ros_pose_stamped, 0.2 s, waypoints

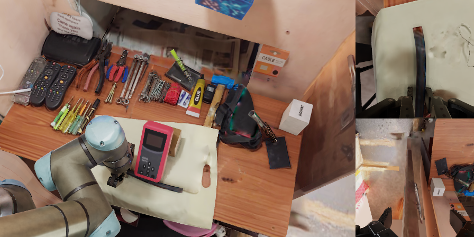R 371 -355 434, 49 2 -87, -3 100 1, 87. L 300 240 15, -1 0 -100, 100 -3 -1, 21. Camera 131 18 909, 39 13 -91, 31 -95 0
right_pose: {position: {x: 0.3707, y: -0.3546, z: 0.4337}, orientation: {x: -0.011, y: 0.968, z: 0.009, w: 0.252}}
right_gripper: {position: 0.0870}
left_pose: {position: {x: 0.2995, y: 0.2397, z: 0.0148}, orientation: {x: -0.718, y: -0.696, z: 0.001, w: 0.004}}
left_gripper: {position: 0.0214}

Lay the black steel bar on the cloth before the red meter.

right_gripper: {position: 0.0871}
left_gripper: {position: 0.0376}
